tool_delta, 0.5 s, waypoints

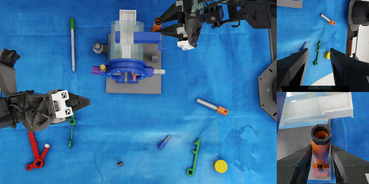R 75 700 335, -86 52 0, -1 -3 100, 20. L -106 563 97, 75 59 31, 61 -79 3, 22. Camera 809, 2 98 21, 100 -2 0

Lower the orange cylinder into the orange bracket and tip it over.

R499492501489500482480 L500500500500500500499
